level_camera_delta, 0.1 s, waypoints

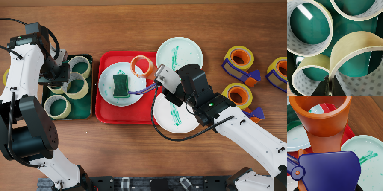R 69 741 309, -42 67 61, 56 -34 75, 39. L -298 770 315, -1 100 -1, 100 1 2, 5. Camera 890, -1 94 33, 100 2 0

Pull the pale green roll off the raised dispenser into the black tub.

R500500500499500500461 L499532498500501499495
